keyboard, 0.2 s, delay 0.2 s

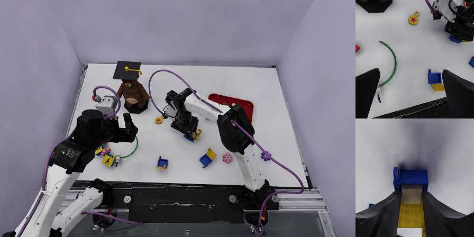R 67 915 467, 4 100 -3, 49 0 87, 27. L -194 698 379, 32 54 78, 94 -24 -22, 87. Camera 949, 0 86 52, 100 0 0

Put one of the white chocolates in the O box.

R> r1 x11
